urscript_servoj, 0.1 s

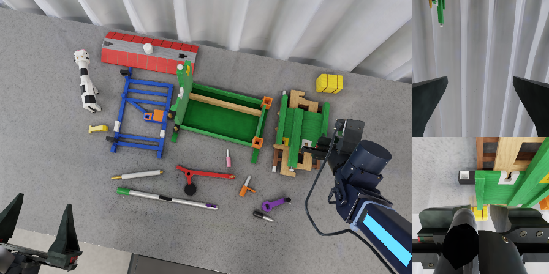R joints -9 134 66 22 -7 -6, 515 -312 64, 70 2 -71, 0 100 2, 30. L joints -3 4 0 -2 -1 -3, 246 248 290, 100 -2 -10, 2 100 -5, 86. Camera 311 -16 768, 21 3 -98, 18 -98 1
servoj([-0.1516, 2.3392, 1.1524, 0.3853, -0.1201, -0.0980]) # right
rq_move(165) # right
servoj([-0.0452, 0.0622, -0.0007, -0.0301, -0.0221, -0.0489]) # left
rq_move(0) # left

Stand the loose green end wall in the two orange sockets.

servoj([-0.1513, 2.3552, 1.1625, 0.3926, -0.1207, -0.0971]) # right
rq_move(166) # right
